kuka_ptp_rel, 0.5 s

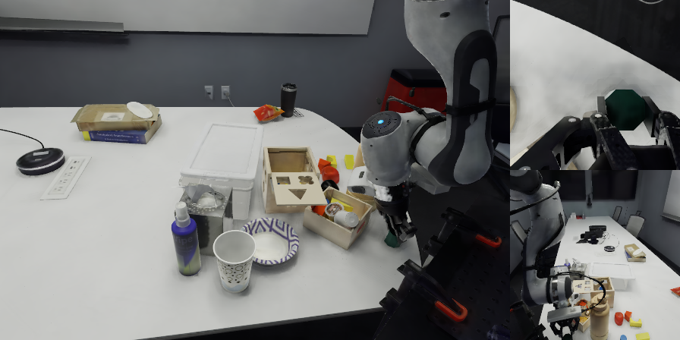R joints 4 45 -21 -142 -68 172 -4, 295 -138 37, -21 -34 -91, -86 51 1, 39. Camera 166 518 592, 58 -59 -56, -70 -71 3

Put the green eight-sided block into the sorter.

PTP_REL {A1 -2.78, A2 -14.03, A3 5.46, A4 -5.85, A5 8.01, A6 -8.98, A7 -11.66}
GRIP(0.3)
